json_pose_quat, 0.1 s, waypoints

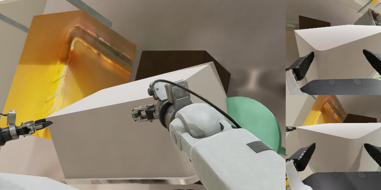R 337 -23 10, 24 77 -60, 53 -61 -58, 100. L 237 428 -29, 52 -53 -67, -13 -82 55, 100. Camera 198 -528 710, 17 61 -78, 23 -79 -57
{"right": {"position": [0.337, -0.023, 0.010], "rotation": [0.389, -0.869, -0.205, -0.227], "gripper": 0.100}, "left": {"position": [0.237, 0.428, -0.029], "rotation": [0.296, 0.913, 0.021, 0.278], "gripper": 0.100}}

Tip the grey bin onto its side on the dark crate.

{"right": {"position": [0.326, -0.005, 0.026], "rotation": [0.409, -0.857, -0.217, -0.225]}, "left": {"position": [0.246, 0.404, -0.013], "rotation": [0.325, 0.901, 0.005, 0.289]}}
